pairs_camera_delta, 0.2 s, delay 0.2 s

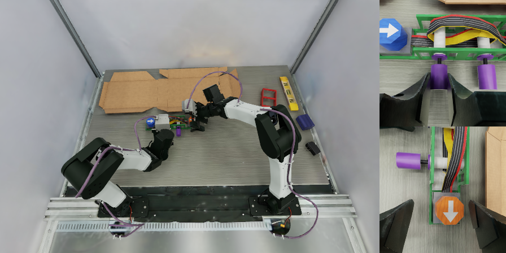R 9 -26 940, -77 26 58, -5 -94 35, 79. L -119 30 926, -3 -57 82, 100 -4 2, 22. Camera 853, -2 -50 -87

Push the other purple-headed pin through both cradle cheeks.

R: position x=+24 y=-32 z=-47 rotation rx=+4.3 ry=+3.5 rz=-0.2 grip=-2 | L: position x=+1 y=+13 z=-8 grip=+14
